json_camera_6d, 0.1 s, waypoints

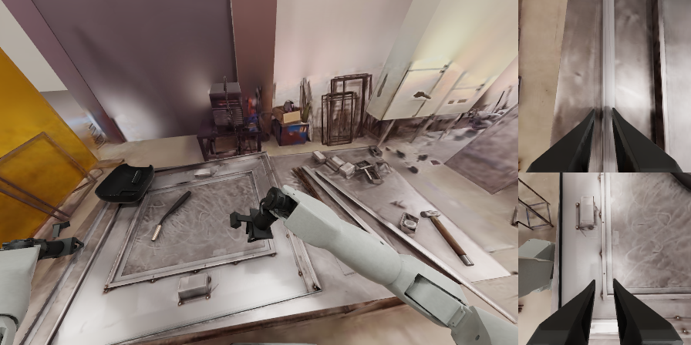R -34 227 583, -45 71 54, -17 -66 73, 28. L -816 331 737, -8 33 94, 98 -14 13, 27. Base. Camera 750, -1 -74 -67
{"right": {"position": [-0.034, 0.227, 0.583], "rotation": [-0.875, -0.238, -0.422, -0.172, -0.661, 0.730], "gripper": 0.028}, "left": {"position": [-0.816, 0.331, 0.737], "rotation": [-0.175, -0.934, 0.312, 0.981, -0.140, 0.131], "gripper": 0.027}, "base": [0.000, 0.000, 0.000]}

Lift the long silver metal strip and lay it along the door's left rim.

{"right": {"position": [-0.034, 0.227, 0.583], "rotation": [-0.873, -0.244, -0.422, -0.171, -0.658, 0.733], "gripper": 0.028}, "left": {"position": [-0.815, 0.319, 0.725], "rotation": [-0.181, -0.929, 0.323, 0.980, -0.144, 0.134], "gripper": 0.028}, "base": [0.000, 0.000, -0.001]}
